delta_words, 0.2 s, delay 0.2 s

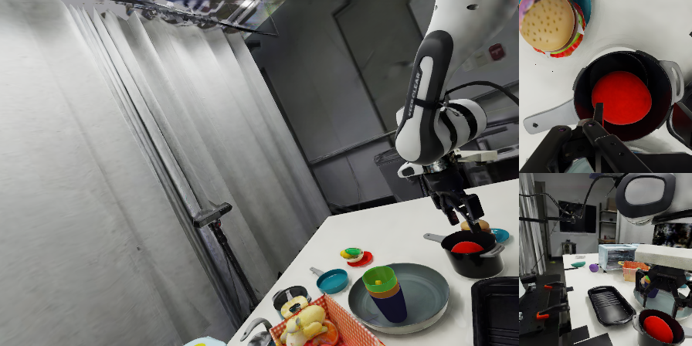R 399 392 642, 1 100 -1, -1 -1 -100, 67. Camera 519, -3 7 100, 90 43 0

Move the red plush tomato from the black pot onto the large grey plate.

R left 4 down 1 away 10 tipaway 1 ccw 1 tipleft 1 open 1
